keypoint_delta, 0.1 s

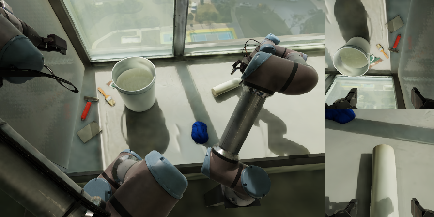R 453 1040 786, -45 86 -22, -45 0 89, 87. L -362 444 447, -4 88 48, -100 1 -10, 88. Camera 1121, -2 88 48, 100 2 0

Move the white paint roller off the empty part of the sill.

R488515502510500493497502497
